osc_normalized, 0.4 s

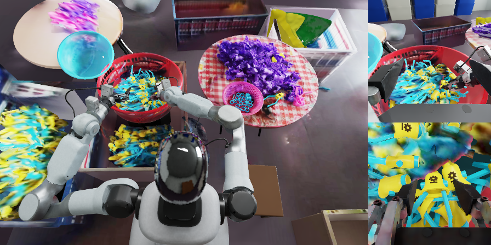R 685 215 -80, 47 47 -75, 49 -85 -22, 53. L 540 330 215, 93 -25 -25, -27 -96 -2, 92. Camera -100 -6 1044, 47 1 -88, 6 -100 2

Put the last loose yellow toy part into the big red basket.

[-0.059, -0.282, 0.516, 0.012, -0.040, -0.089, -0.14, 0.000, 0.000, 0.000, 0.000, 0.000, 0.000, -1.00]
